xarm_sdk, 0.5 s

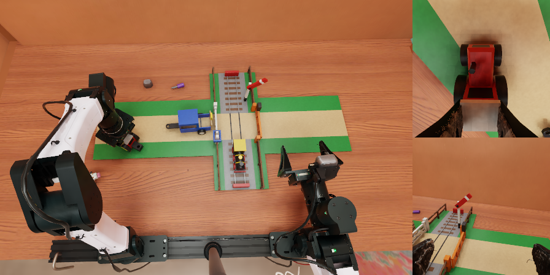R 245 -226 183, 99 9 -5, 9 -99 5, 96. L 333 291 67, 0 0 -100, 86 -51 0, 34. Camera 61 35 795, 34 -1 -94, -3 -100 0
right.set_servo_cartesian([244.5, -226.1, 182.9, 135.2, -86.3, 50.0])
right.set_gripper_position(847)
left.set_servo_cartesian([333.1, 291.3, 67.3, 179.8, -0.3, 59.5])
left.set_gripper_position(298)

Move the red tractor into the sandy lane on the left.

right.set_servo_cartesian([244.5, -226.1, 183.0, 135.1, -86.3, 50.1])
left.set_servo_cartesian([321.3, 279.0, 94.1, 179.7, -0.3, 50.1])
left.set_gripper_position(209)
